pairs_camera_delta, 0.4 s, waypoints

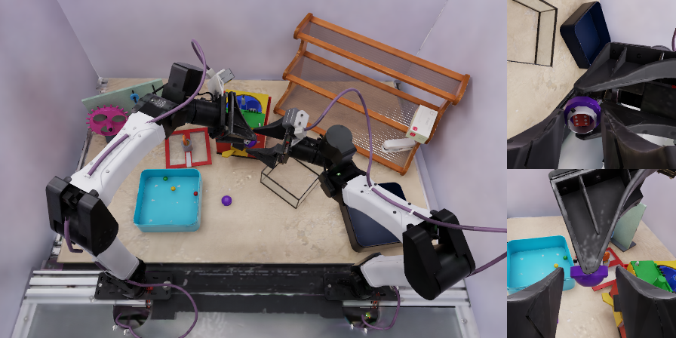R 2 -70 802, -95 -30 4, 29 -90 33, 52. L -14 -81 807, 86 9 51, 52 -15 -84, 36. Camera 963, 2 -48 -88

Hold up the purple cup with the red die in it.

R: position x=+1 y=+2 z=+1 rotation rx=-0.8 ry=+0.3 rz=-0.2 grip=+1 | L: position x=+0 y=+0 z=+0 rotation rx=+0.1 ry=+0.0 rz=-0.1 grip=-36
